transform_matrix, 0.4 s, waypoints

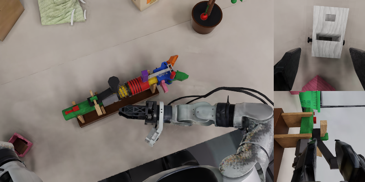R 263 36 126, 38 93 3, 0 -3 100, 24. L 193 385 40, -20 3 -98, 13 99 0, 66. Camera 66 65 940, 28 -10 -96, -33 -94 0
right matrix: -0.927 0.000 0.376 0.263 0.376 -0.031 0.926 0.036 0.012 1.000 0.028 0.126; gripper: 0.024
left matrix: -0.971 0.133 -0.199 0.193 0.129 0.991 0.031 0.385 0.202 0.004 -0.979 0.040; gripper: 0.066

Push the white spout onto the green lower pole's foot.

right matrix: -0.926 -0.001 0.376 0.263 0.376 -0.031 0.926 0.036 0.011 1.000 0.029 0.126
left matrix: -0.973 0.131 -0.190 0.195 0.127 0.991 0.029 0.385 0.192 0.004 -0.981 0.035
